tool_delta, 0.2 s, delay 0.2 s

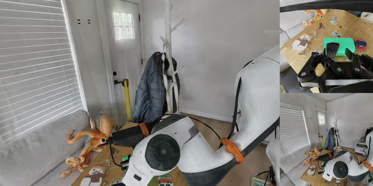R -43 465 470, -22 69 68, 94 -2 33, 66. Camera 597, -2 36 93, 100 6 0

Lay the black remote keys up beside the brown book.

R504489508501500500499
